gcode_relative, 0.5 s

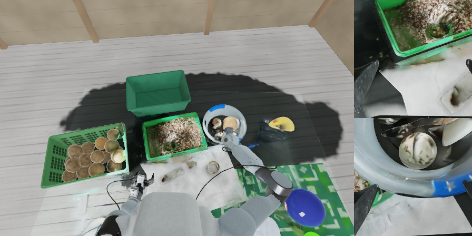R 588 -361 193, 40 -7 -91, -18 -98 -1, 101. L 309 207 235, 82 -13 -56, -15 -99 2, 101. Camera 68 -21 1469, 48 2 -88, 3 -100 0

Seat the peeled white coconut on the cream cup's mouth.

T1 G91 G1 X57.3 Y-9.7 Z-44.0 A0.5 B3.0 C-5.7 S101.3
